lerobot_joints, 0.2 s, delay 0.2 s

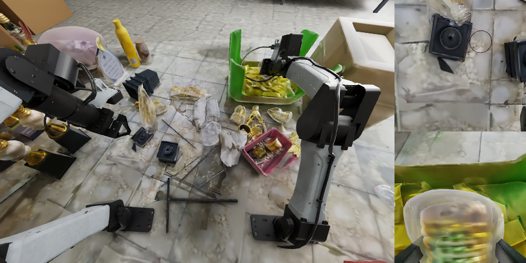R joints -3 141 124 -18 4 2, 674 -313 131, 81 -10 -57, -11 -99 2, 50. L joints 9 76 77 -78 6 23, 256 291 198, 24 -7 -97, -26 -97 1, 97. Camera 53 4 541, 50 5 -87, 5 -100 -2
{"right_j1.pos": -2.8, "right_j2.pos": 140.8, "right_j3.pos": 124.4, "right_j4.pos": -18.5, "right_j5.pos": 3.6, "right_j6.pos": 1.5, "right_grip.pos": 51, "left_j1.pos": 9.0, "left_j2.pos": 76.1, "left_j3.pos": 76.9, "left_j4.pos": -77.8, "left_j5.pos": 6.2, "left_j6.pos": 23.3, "left_grip.pos": 99}

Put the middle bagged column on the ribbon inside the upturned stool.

{"right_j1.pos": -3.3, "right_j2.pos": 145.7, "right_j3.pos": 129.9, "right_j4.pos": -19.2, "right_j5.pos": 1.1, "right_j6.pos": 0.4, "right_grip.pos": 46, "left_j1.pos": 9.0, "left_j2.pos": 76.1, "left_j3.pos": 76.9, "left_j4.pos": -77.8, "left_j5.pos": 6.2, "left_j6.pos": 23.3, "left_grip.pos": 100}
